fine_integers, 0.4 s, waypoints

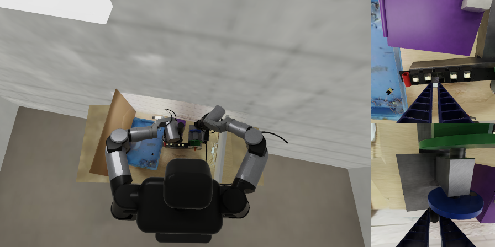R 433 -112 90, 0 17 -99, 2 99 17, 17. L 330 65 86, 0 0 -100, -10 -99 0, 10. Camera 66 -12 1362, 30 0 -95, 2 -100 1
43275,-11172,8961,-245,-31275,-2646,1687,33026,6539,8644,-31361,1649,-48,1020

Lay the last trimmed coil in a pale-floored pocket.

43275,-11172,8961,-246,-31274,-2647,0,32367,5569,8359,-31391,396,-27,0
